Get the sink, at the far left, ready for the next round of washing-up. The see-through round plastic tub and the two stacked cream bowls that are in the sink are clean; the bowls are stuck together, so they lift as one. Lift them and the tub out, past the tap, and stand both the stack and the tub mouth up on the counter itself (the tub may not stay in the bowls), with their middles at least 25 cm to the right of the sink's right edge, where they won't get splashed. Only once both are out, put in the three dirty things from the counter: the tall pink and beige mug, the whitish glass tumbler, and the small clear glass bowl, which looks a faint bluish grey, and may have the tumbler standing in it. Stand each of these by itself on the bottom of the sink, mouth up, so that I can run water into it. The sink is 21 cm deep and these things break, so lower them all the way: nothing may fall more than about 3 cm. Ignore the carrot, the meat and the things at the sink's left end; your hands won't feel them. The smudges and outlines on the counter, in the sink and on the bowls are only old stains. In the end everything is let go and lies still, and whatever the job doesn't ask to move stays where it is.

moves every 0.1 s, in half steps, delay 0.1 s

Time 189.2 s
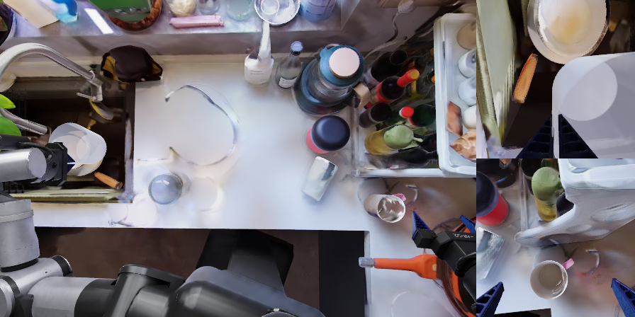C585 R603661231505582557600500492104e612602131 L358709264480598509505492600007e382642195

L567488518500522500494e493480501
L568490520500524500494e490474506
L564488520499528502494
L564490520500528500494
L564488525502528501494
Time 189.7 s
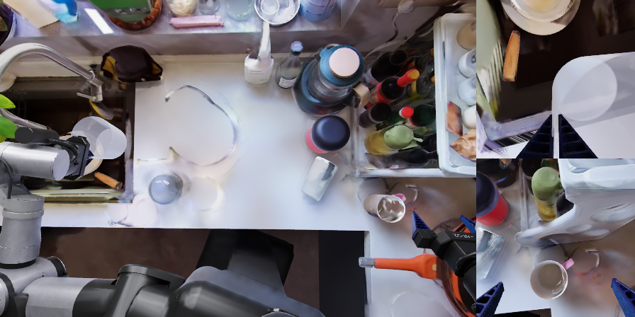C585 R603661231505582557600500492104e612602131 L373707268482598512522492597007e381639196

L566490524500528500494
L570490526500528500494e496476527
L570492526501530498494e495474529
L567496522500530500494
L567500522500530500494
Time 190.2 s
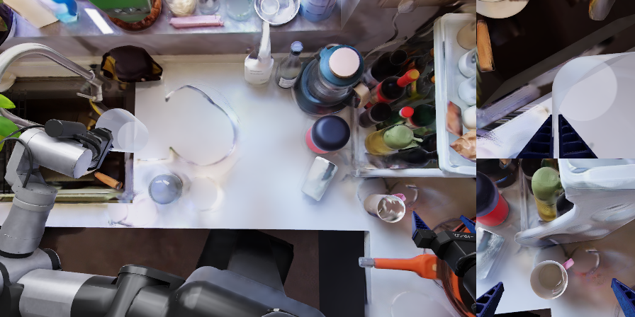C585 R603661231505582557600500492104e612602131 L392704275486598517548492587007e380635204

L572498527503530499494
L571500524503530499494
L569500523500530500494
L567502522500528500494
L568500525503528499494
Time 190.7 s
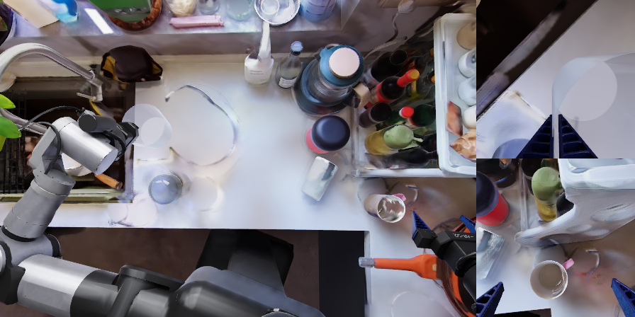C585 R603661231505582557600500492104e612602131 L409704281491598520569492572007e382633213

L569502523501530498494
L569500523501530498494
L566500524500528500494
L566500524500528500494
L566500524503528499494
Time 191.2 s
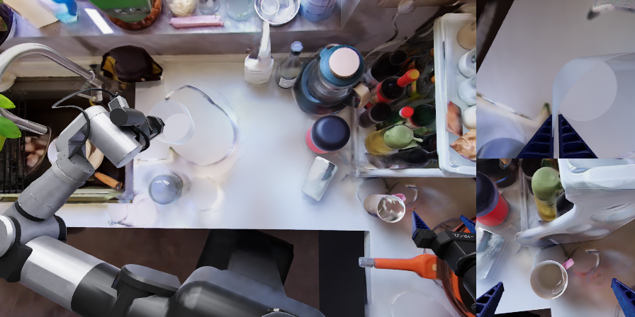C585 R603661231505582557600500492104e612602131 L425704286497598522584491553007e385632223

L566502524501528498494
L569502523500528500494
L568500525500528500494
L572500522501528498495
L571502524501528498495
